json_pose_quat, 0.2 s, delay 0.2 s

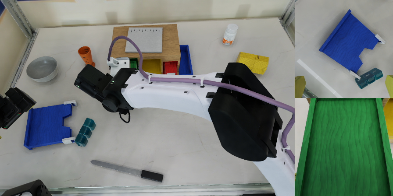R 350 113 78, 70 1 -71, 1 -100 0, 79. L 188 367 180, 39 15 -91, 72 -66 20, 92. Camera -41 14 619, 54 4 -84, -1 -100 -5
{"right": {"position": [0.350, 0.113, 0.078], "rotation": [0.002, -0.924, -0.004, -0.381], "gripper": 0.079}, "left": {"position": [0.188, 0.367, 0.180], "rotation": [0.016, 0.886, 0.413, 0.213], "gripper": 0.092}}

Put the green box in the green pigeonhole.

{"right": {"position": [0.362, 0.112, 0.078], "rotation": [0.001, -0.924, -0.004, -0.382], "gripper": 0.038}, "left": {"gripper": 0.093}}
